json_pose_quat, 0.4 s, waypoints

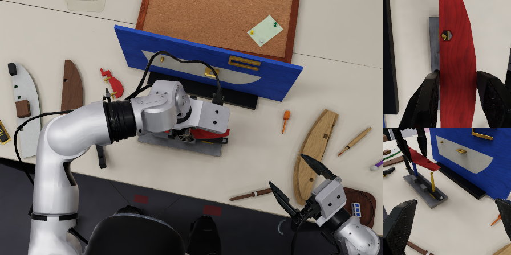R 240 -215 162, 62 76 -20, 77 -64 0, 80. L 296 -11 129, -1 -25 -97, -100 -1 2, 34. Camera 82 -54 940, 26 5 -96, 20 -98 0
{"right": {"position": [0.240, -0.215, 0.162], "rotation": [0.271, -0.700, -0.330, -0.572], "gripper": 0.080}, "left": {"position": [0.296, -0.011, 0.129], "rotation": [0.094, 0.705, -0.698, 0.083], "gripper": 0.034}}

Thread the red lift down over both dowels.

{"right": {"rotation": [0.271, -0.699, -0.331, -0.573], "gripper": 0.082}, "left": {"position": [0.300, -0.009, 0.122], "rotation": [0.101, 0.707, -0.695, 0.082], "gripper": 0.000}}
